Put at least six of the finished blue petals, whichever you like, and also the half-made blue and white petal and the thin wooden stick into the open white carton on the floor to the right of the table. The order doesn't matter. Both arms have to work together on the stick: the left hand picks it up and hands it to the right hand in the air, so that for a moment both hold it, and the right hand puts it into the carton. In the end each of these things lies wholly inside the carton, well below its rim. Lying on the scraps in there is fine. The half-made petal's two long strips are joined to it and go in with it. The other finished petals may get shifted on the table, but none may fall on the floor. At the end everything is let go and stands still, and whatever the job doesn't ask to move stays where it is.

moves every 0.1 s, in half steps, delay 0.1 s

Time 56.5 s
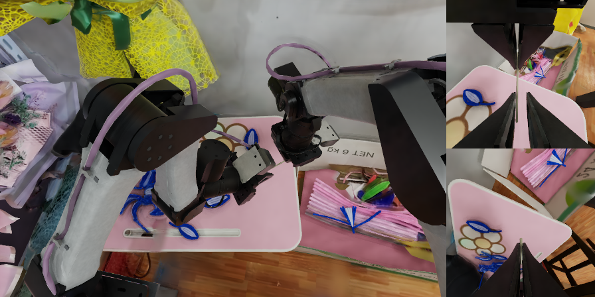C563 R521660322491600496541500409002 L509662316579552533540499408015

R502500494 L502496502
R502500494 L486490495502498500514
R502500494 L472482491502498500514
R518504493 L437458479502498498508
R535510490 L415428478506498496500
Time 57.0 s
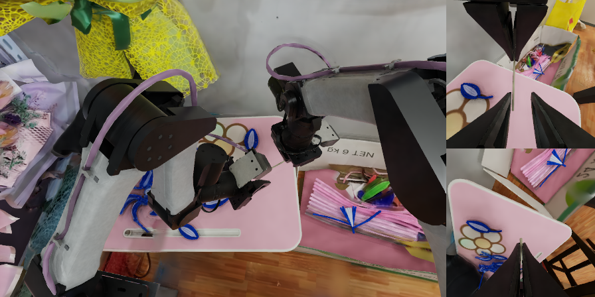C563 R521661321492600496541500409002 L503664311576557531541496409029

R575524488500498498498 L400392489510490496540
R608532493502496500498 L398376493512484501540
R630546498506486502498 L408384500508478506540
R632554508512474503498 L412406500501474512520
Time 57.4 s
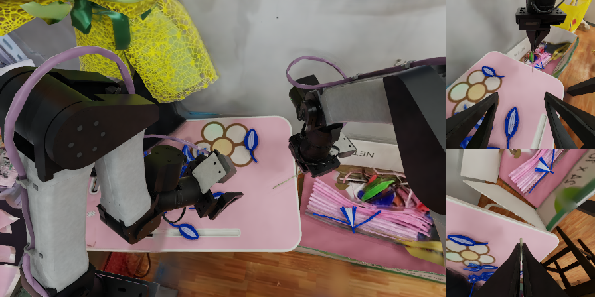C563 R537668315493599490540493409002 L485646308572556540550498413078

R618574512514460503498 L416438494491474520511
R606596509512450503498 L411466486481470525500
R592622502508446502498 L407482480473468529500
R582634498508444502498 L403492471467468530500
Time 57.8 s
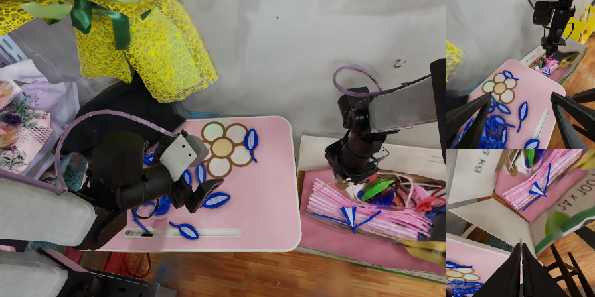C563 R556681314493599491555496416002 L475630310565556551561502421089

R566642505508448502498 L397490471463464530500
R553644521512452503498 L395476475463462530500
R537646532514464501498 L383458474461458530500
R525648529514476501498 L373446468457454530500
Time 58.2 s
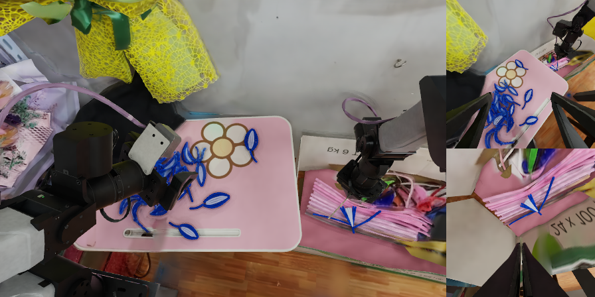C563 R566706311494599488571496430002 L461622310549567556575500434089

R515638525512486501498 L364438462455452528500
R507628520510492500498 L362432455455454526500
R505590520508496500498 L372436452459464520500
R503560520508498500498 L388438451465474516500
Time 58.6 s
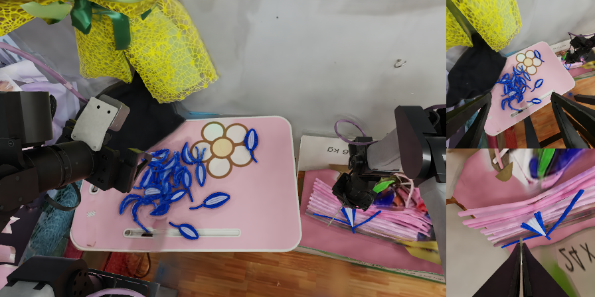C563 R567729311494599490575498434002 L439608310525580555591500458089

R503526518506500500514 L424458454471488511500
R503510516506500500514 L458472460478498505500
R501504512504500500511 L488484467486504501500
R502504508 L499486478494506502500
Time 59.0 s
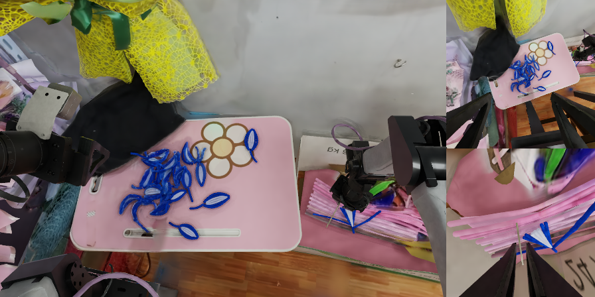C563 R567731313494599491576499435014 L428604306518587545594499466089

R502504506 L503484488
R502504506 L500482494
R502504502 L500480498
L500478500
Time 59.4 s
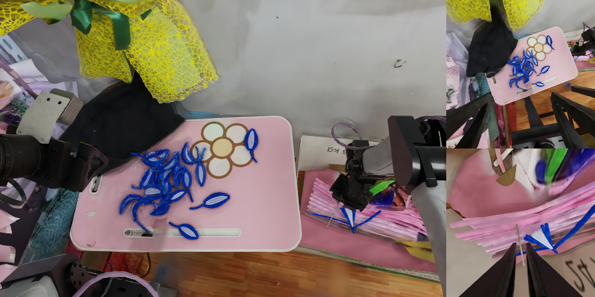C563 R567731313494600492576499435014 L429604304518588543593498464089

L500482500
L500488500
L500496498
hold
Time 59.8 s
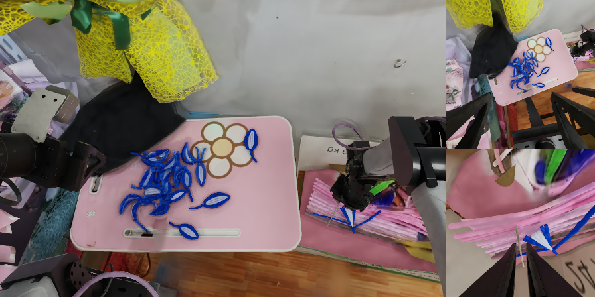C563 R568732313494600492576499435014 L429602304518587545593499463089

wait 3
R498482500
R498466500
R498418502500500502540
R497370518504500500540
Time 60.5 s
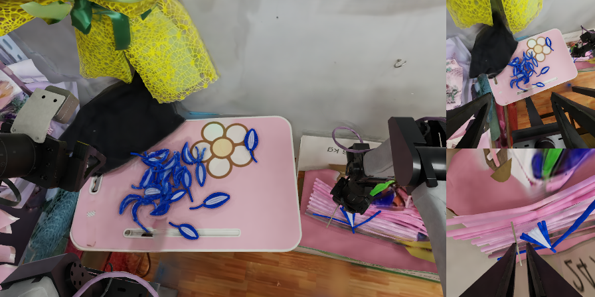C563 R567732309494599489576497435024 L429602304518588545593499463089

R494326550512498499528
R489310568518496497508
R475316561520486493500
R458328540519478489500
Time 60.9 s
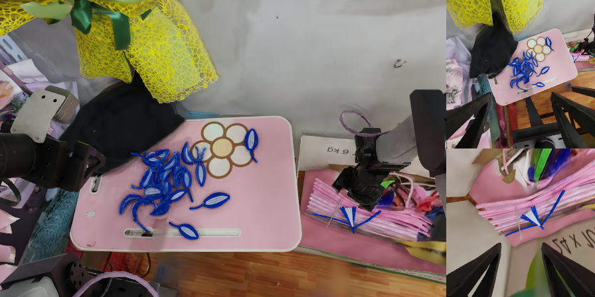C563 R567709313495600493576500435061 L429602304518588545593499463089

R434346531521470483500
R422354534525464481500
R405374552531462479500
R393388563535460478500
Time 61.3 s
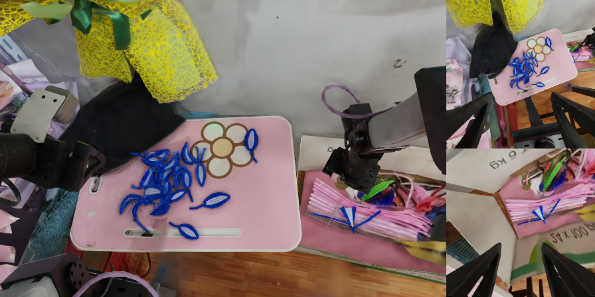C563 R556686318501600504586501448061 L429602304518588545593499463089

R380416572539460480500
R372434574541460482500
R368450588545462486500
R363456600549464488500
